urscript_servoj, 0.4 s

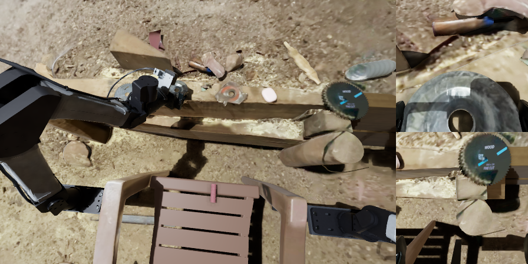R joints -12 77 97 -85 -6 -11, 270 -470 305, 44 1 -90, 1 -100 -1, 98. L joints -36 123 56 39 -7 -4, 438 141 27, 78 -40 -48, -46 -89 -1, 93. Camera 60 1 564, 34 6 -94, 8 -100 -4
servoj([-0.2126, 1.3396, 1.6926, -1.4784, -0.1093, -0.1967]) # right
rq_move(0) # right
servoj([-0.6220, 2.1428, 0.9692, 0.6726, -0.1262, -0.0653]) # left
rq_move(13) # left

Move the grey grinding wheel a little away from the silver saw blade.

servoj([-0.6264, 2.1954, 0.9886, 0.6869, -0.1598, -0.0900]) # left
rq_move(59) # left
